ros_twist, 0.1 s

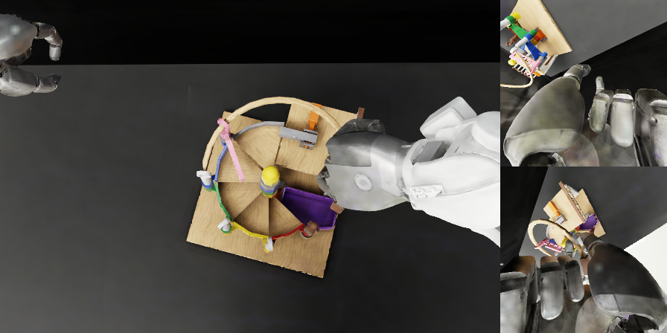R 412 -95 323, 43 -3 -90, -8 -100 -1, 5, tips -43 -87 190, -41 -99 190, -26 -77 96, -8 -80 90, 10 -86 79. L 565 331 250, 3 -26 -97, 99 12 0, 23, tips -46 79 193, -44 110 193, -25 79 99, -6 81 93, 14 87 84. Camera 260 33 1030, 20 0 -98, 2 -100 0

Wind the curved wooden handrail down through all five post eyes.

right_twist: {linear: {x: 0.012, y: 0.001, z: -0.006}, angular: {x: 0.03, y: 0.00, z: 0.20}}
right_gripper: {position: 0.000}
right_thumb: {thumb_x: 0.000, thumb_y: 0.000, thumb_z: 0.000}
right_index: {index_x: 0.000, index_y: 0.000, index_z: 0.000}
right_middle: {middle_x: 0.000, middle_y: 0.000, middle_z: 0.000}
right_ring: {ring_x: 0.000, ring_y: 0.000, ring_z: 0.000}
right_little: {little_x: 0.000, little_y: 0.000, little_z: 0.000}
left_twist: {linear: {x: 0.000, y: 0.000, z: 0.000}, angular: {x: 0.00, y: 0.00, z: 0.00}}
left_gripper: {position: 0.025}
left_thumb: {thumb_x: 0.000, thumb_y: 0.000, thumb_z: 0.000}
left_index: {index_x: 0.000, index_y: 0.000, index_z: 0.000}
left_middle: {middle_x: 0.000, middle_y: 0.000, middle_z: 0.000}
left_ring: {ring_x: 0.000, ring_y: 0.000, ring_z: 0.000}
left_little: {little_x: 0.000, little_y: 0.000, little_z: 0.000}
